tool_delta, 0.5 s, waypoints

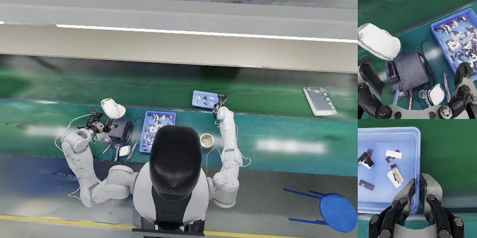R 347 1200 624, 2 67 74, 99 10 -12, 6. L -437 945 369, 38 58 72, 88 0 -47, 120. Camera 1234, 1 93 37, 100 -1 0

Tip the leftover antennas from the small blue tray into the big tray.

R508469484510499485494
